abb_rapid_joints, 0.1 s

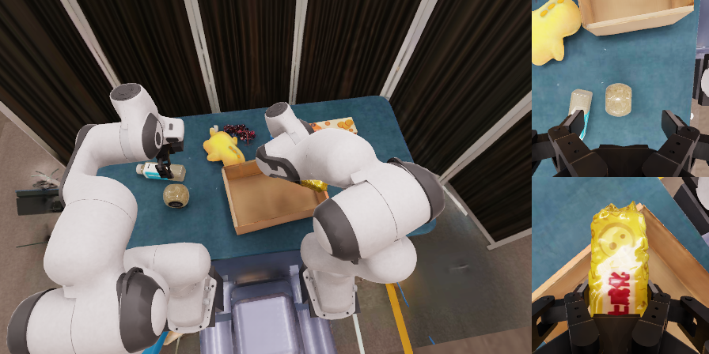R joints -3 -16 22 -155 -9 126 100, 332 -185 175, -15 -29 -95, -85 52 -3, 57. L joints 1 -40 1 -153 -1 113 46, 332 253 314, -1 -3 -100, -100 -2 1, 85. Camera -185 -22 1155, 46 -3 -88, -8 -100 -1
T_ROB_R: MoveAbsJ [-2.7,-16.3,21.7,-154.6,-9.1,125.6,100.2], vmax, fine, tool0;
T_ROB_R: g_MoveTo 57.3;
T_ROB_L: MoveAbsJ [1.0,-40.1,0.7,-153.3,-1.1,112.9,45.9], vmax, fine, tool0;
T_ROB_L: g_MoveTo 85.0;

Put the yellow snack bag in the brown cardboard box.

T_ROB_R: MoveAbsJ [4.6,-15.1,26.5,-152.3,-8.1,126.3,92.4], vmax, fine, tool0;
T_ROB_R: g_MoveTo 57.0;
